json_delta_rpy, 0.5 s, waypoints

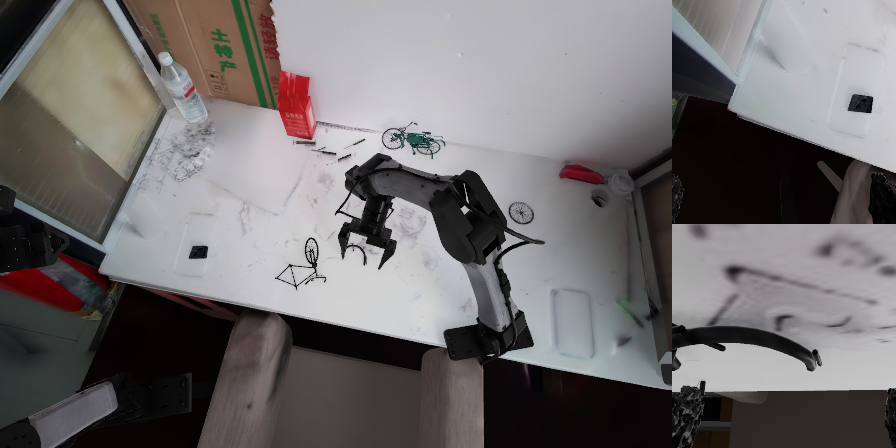R 233 -142 28, -60 31 -74, -47 -88 2, 94. L 270 438 305, 45 -3 -89, -2 -100 2, 93. Camera -2 -37 854, 38 -6 -92, -16 -99 0

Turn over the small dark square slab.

{"right": {"position": {"x": -10.2, "y": -13.5, "z": 53.9}, "rotation": {"roll": -6.3, "pitch": -19.9, "yaw": 8.5}, "grip": 1.00}, "left": {"position": {"x": 15.2, "y": -29.2, "z": -50.1}, "rotation": {"roll": -8.1, "pitch": 12.2, "yaw": 16.2}, "grip": 0.86}}
